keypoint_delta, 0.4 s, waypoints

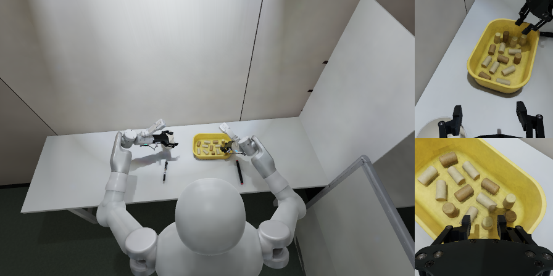R 94 1154 694, -38 79 48, 73 -6 68, 32. L -198 1065 690, 76 55 36, 41 3 -91, 71. Camera 1248, -1 84 55, 100 1 0

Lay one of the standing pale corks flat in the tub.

R486495538538533451526536450 L494492509497506488503510490
